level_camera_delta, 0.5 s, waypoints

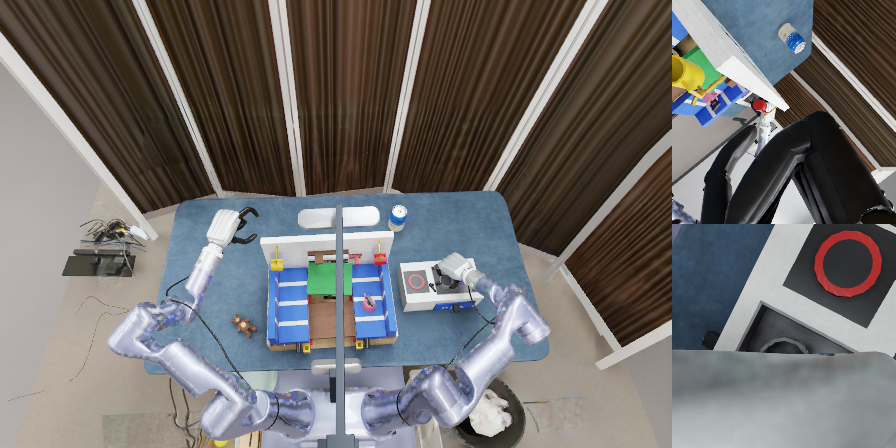R 389 1284 525, -18 96 -22, -53 9 84, 47, tips -20 88 129, -33 126 146, -31 77 88, -46 80 76, -61 81 63. L -241 1012 589, 87 45 22, 11 -61 78, 51, tips 21 88 122, 42 131 141, 32 81 73, 48 82 65, 64 82 55. Camera 1389, 0 86 51, 100 0 0

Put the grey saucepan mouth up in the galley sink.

R498513498500500500453t500500500i500500500m500500500l500500500 L500500500500500500504t500500500i500500500m500500500
